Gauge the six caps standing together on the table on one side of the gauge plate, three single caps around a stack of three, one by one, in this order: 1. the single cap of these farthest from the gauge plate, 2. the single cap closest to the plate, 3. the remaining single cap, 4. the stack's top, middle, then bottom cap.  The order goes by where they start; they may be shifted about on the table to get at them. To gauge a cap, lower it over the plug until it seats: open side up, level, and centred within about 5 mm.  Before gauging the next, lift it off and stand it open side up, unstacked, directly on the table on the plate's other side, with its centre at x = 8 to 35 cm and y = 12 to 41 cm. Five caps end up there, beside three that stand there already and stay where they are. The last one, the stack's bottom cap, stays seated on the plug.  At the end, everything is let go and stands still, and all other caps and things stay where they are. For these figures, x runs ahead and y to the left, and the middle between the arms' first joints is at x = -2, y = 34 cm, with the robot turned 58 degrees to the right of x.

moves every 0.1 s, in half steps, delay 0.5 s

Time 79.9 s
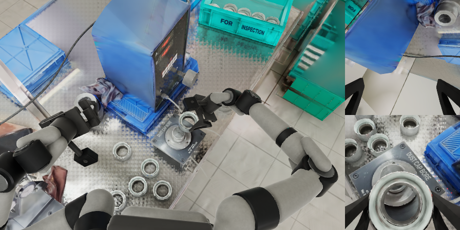C565 R513739354434571474464501593069e588676291 L442669332510562578412542478089e393700249

R483504489
R483502489502496502490
R485504487
R485504487500496500490
R489502489
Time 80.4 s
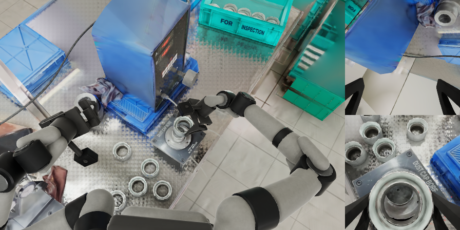C565 R509739351436571471459501591069e587676291 L442669332510562578412542478089e393700249

R492500495
R494498497
R496498496
R496498496
R496498496
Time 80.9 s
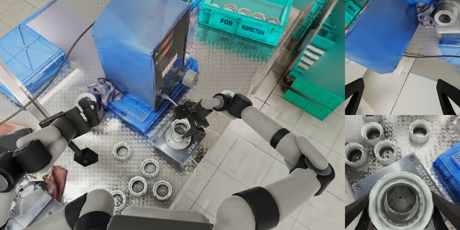C565 R507740349436571470457500590069e587677292 L442669332510562578412542478089e393700249

R498498498
R498498500
hold
hold
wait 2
R500510498
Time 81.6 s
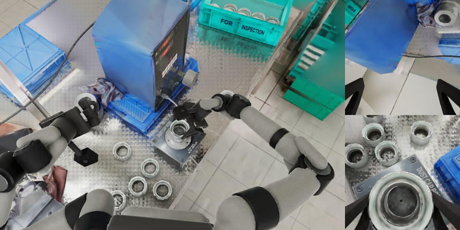C565 R506740348437571469456500590069e587677292 L442669332510562578412542478089e393700249

R502518498
R500526500
R500528502
R500530500
R500530498
R500530500
R502528500
R500522500
R500516500
R500514500
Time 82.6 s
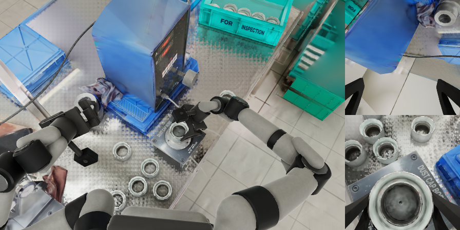C565 R506745348437571469456500590069e586679293 L442669332510562578412542478089e393700249

R500516502
R500518502
R500518500
R500514500
R502510500
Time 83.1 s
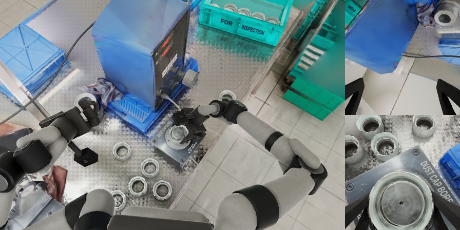C565 R506751347437571469456500590069e586682293 L442669332510562578412542478089e393700249

R502508500
R504508500
R504508500
R504508500
R504508500
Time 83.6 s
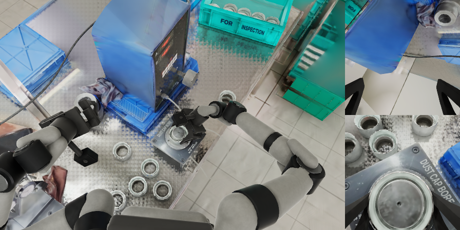C565 R505752348437571469456500590069e585683293 L442669332510562578412542478089e393700249

R504508500
R504508500
R502496500
R500484500
R500466500
R500452498
R500438502
R500436504
R496440496500494502490
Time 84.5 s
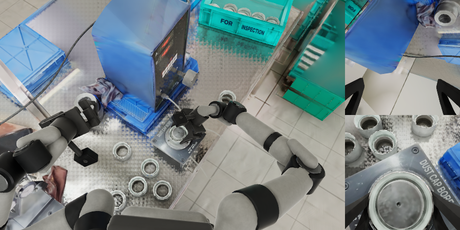C565 R505752348437571469456499590069e585683293 L442669332510562578412542478089e393700249

R489440491500490502490
R475456470500482502490
R467472449502474500490
R466492435500472500490
R468502428500472500490
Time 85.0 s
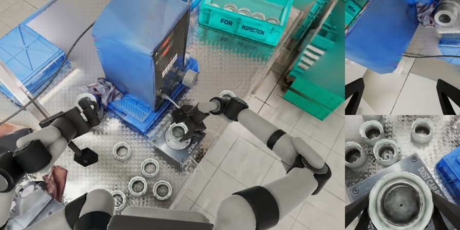C565 R505744347437571469456500590069e586678292 L442669332510562578412542478089e393700249

R468504430500474500490
R468506430500474500490
R468506430500474502490
R470508430500474502490
R470510430500474500490
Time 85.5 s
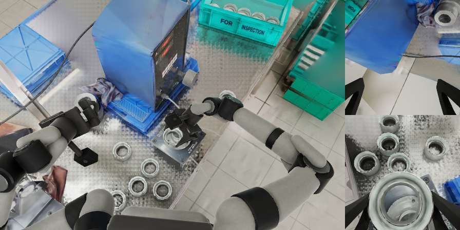C565 R499738337442571459442500582069e586676292 L442669332510562578412542478089e393700249

R470510430500474500490
R468508428498474502490
R470510430498474502490
R470512428498474500490
R470512428500476500490
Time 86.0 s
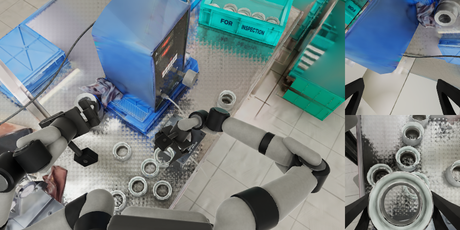C565 R492742321452571449427500568069e585677293 L442669332510562578412542478089e393700249

R470512428500476502490
R472518432500478500490
R472524434498480500490
R470526436498480500490
R471530440498484502490
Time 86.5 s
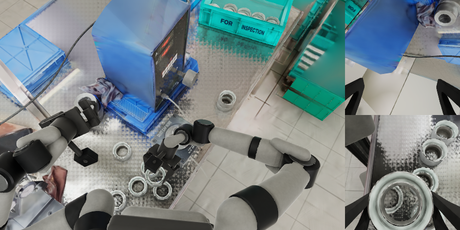C565 R484746303464571439414500550069e581682297 L442669332510562578412542478089e393700249

R473538444500486502490
R477546448500490500490
R480548452498490500490
R485526471
R488526479
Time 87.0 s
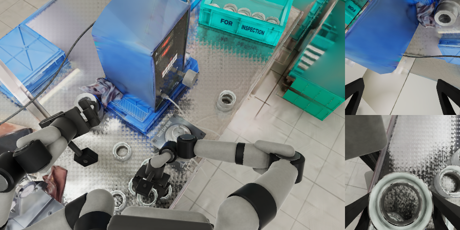C565 R479753288475571434407500536069e576687300 L442669332510562578412542478089e393700249

R490530481
R490534475
R494520480
R495514492
R496516498
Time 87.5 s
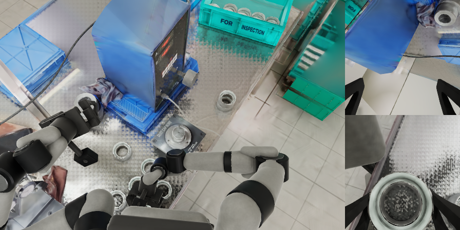C565 R475763278480571432404500529069e570696301 L442669332510562578412542478089e393700249

R498518496
R497514494
R495510492
R496508494
R497510494
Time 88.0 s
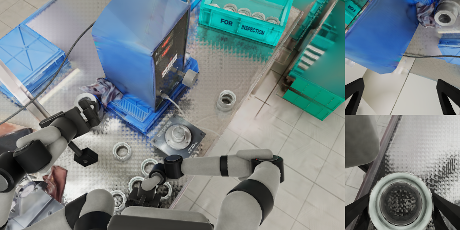C565 R473771275479571433404500529069e568700301 L442669332510562578412542478089e393700249

R497510494
R497504494
hold
R502502498
hold
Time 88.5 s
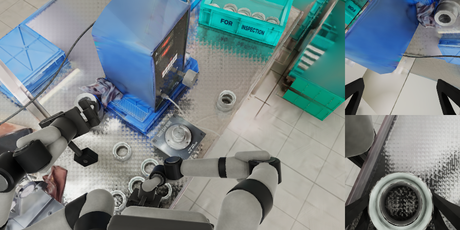C565 R474775275480571433404500529069e567702301 L442669332510562578412542478089e393700249

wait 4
R502500498500498498514
R502500500500498498513
R502480500500500498512
R500460502
R501442506500500502509
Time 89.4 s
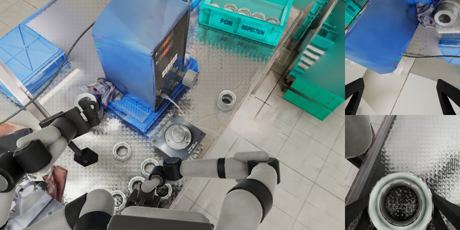C565 R473775274479571432404499528069e566703300 L442669332510562578412542478089e393700249

R507440513502500498509
R517426539502504498506
R527412556502508500500
R538426569504512498500
R542442563504514498500
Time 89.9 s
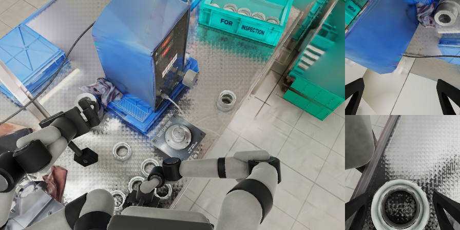C565 R472771273479570432404498528082e567701301 L442669332510562578412542478089e393700249

R539456559502516498500
R539462559502516498500
R539468561504518498500
R539470561504520500500
R541474561502520500500
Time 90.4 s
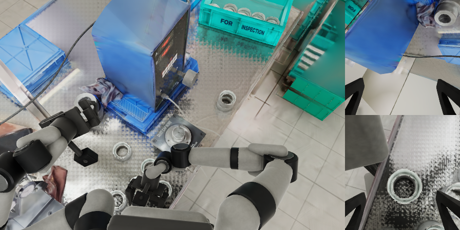C565 R478754283476571434406499534089e575689300 L442669332510562578412542478089e393700249

R542478563502522500500
R542480565504522498500
R544484567504524498500
R542482565504522500500
R542484565504524500500
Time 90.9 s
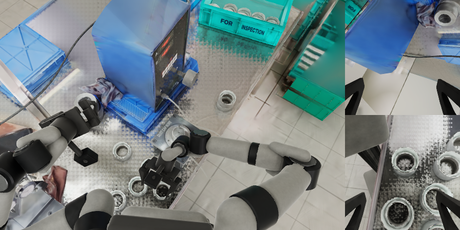C565 R487747297466572439412500548089e583680294 L442669332510562578412542478089e393700249

R540482567504524498500
R540480567504524498500
R540480567504524498500
R542482567504524500500
R542482567504524500500
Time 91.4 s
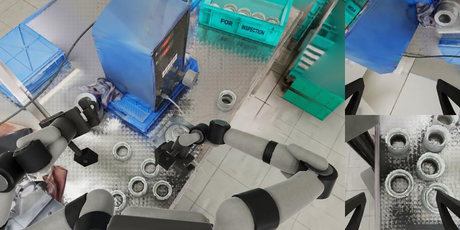C565 R497745311457573447423500563089e588675289 L442669332510562578412542478089e393700249

R542482567504524498500
R540484565502524498500
R542486567502524498500
R542490567504526498500
R542492565502526498500
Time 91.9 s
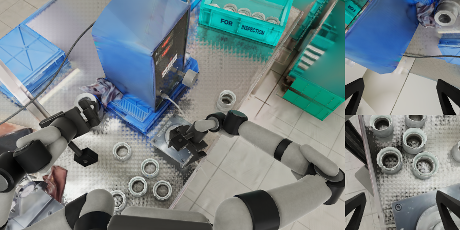C565 R507742326449575458437500577089e591671285 L442669332510562578412542478089e393700249

R542494563502526498500
R542496565502526498500
R537500561502526500500
R540502563502526500500
R536504563502526500500
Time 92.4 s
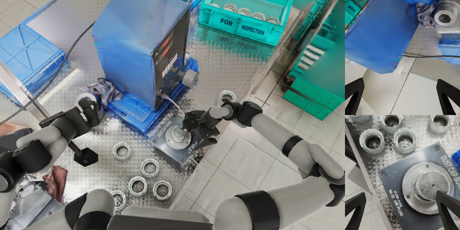C565 R518741342443577471455500589089e592670284 L442669332510562578412542478089e393700249

R533506561502526500500
R533510559500524500500
R535512559500524500500
R533512559502526498500
R533514559502526498500
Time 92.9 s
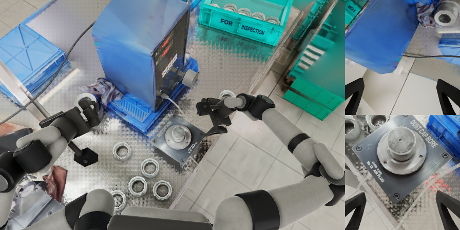C565 R529743356440579484475500597089e592671285 L442669332510562578412542478089e393700249

R533514561502524500500
R535516561500526500500
R535518559500526498500
R535516559502524498500
R529512556502522498500
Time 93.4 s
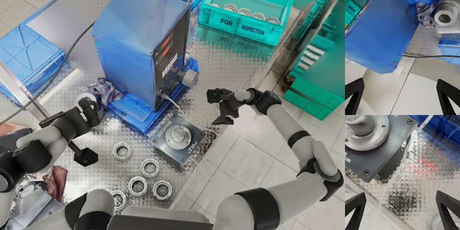C565 R539748370440580498496500600089e590675288 L442669332510562578412542478089e393700249

R524510548500520500500
R517506539500516500500
R508500523502508500500
R506498522502506500500
R508498523502508500500
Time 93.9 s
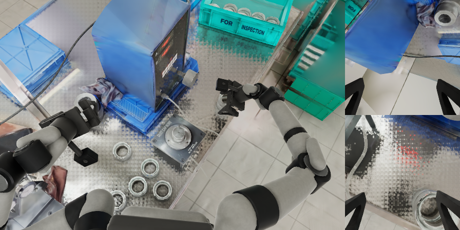C565 R551754385443582512520500598089e586680294 L442669332510562578412542478089e393700249

R510498523502508500500
R508498519500508500500
R508496519500508502500
R506496518502506502500
R504496518502504500500
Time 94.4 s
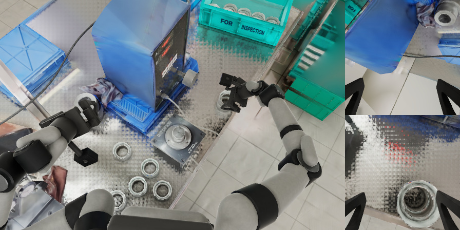C565 R554756390445582516528500596089e583683297 L442669332510562578412542478089e393700249

R503498516502504500500
R499492514
R499490508
R499490508
R499490506
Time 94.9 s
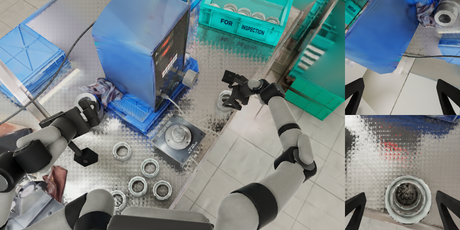C565 R557758394447583519534500594089e581684299 L442669332510562578412542478089e393700249

R499490506
R499490506
R503492506
R500496502
hold
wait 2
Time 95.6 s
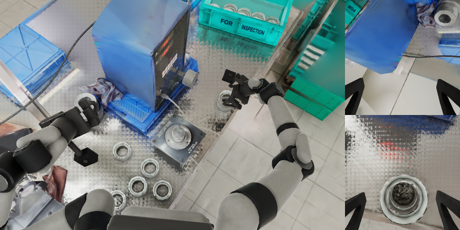C565 R557758395447582520535499594089e580685300 L442669332510562578412542478089e393700249

R500512502
R502526502
R500540500
R498548496
R494542499
R494534501
R496518502500500502460
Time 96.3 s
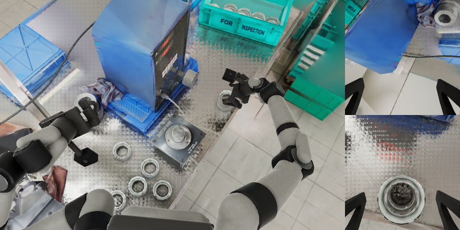C565 R558758396447582521536499593089e580685300 L442669332510562578412542478089e393700249

R498508502500500502460
R498502500500500500460
R496502500502498500460
R498484500500498500460
R500468498500498500460
